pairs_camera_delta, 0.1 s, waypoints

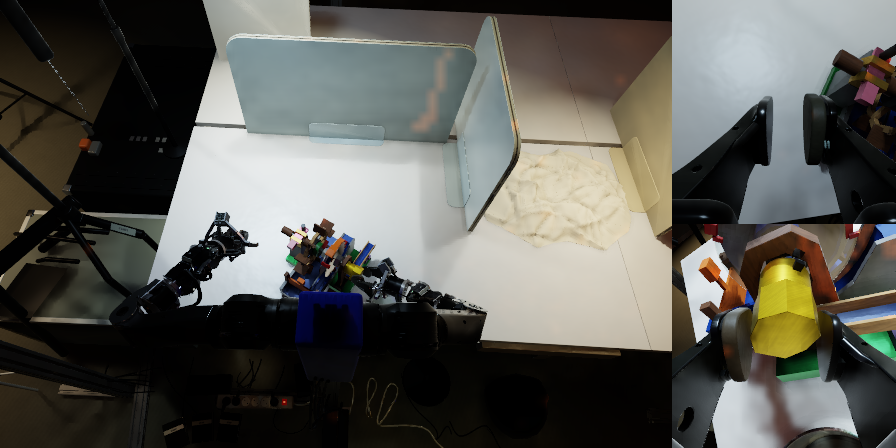R 70 154 1241, -87 -26 42, 50 -51 70, 43. L -274 34 1164, 20 -24 95, 98 4 -20, 21. Camera 1278, 1 -48 -88

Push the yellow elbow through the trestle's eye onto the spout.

R: position x=-2 y=+0 z=+0 rotation rx=+0.1 ry=+0.3 rz=-0.8 grip=-14 | L: position x=+0 y=+0 z=+0 rotation rx=-0.3 ry=-0.2 rz=+0.1 grip=+1
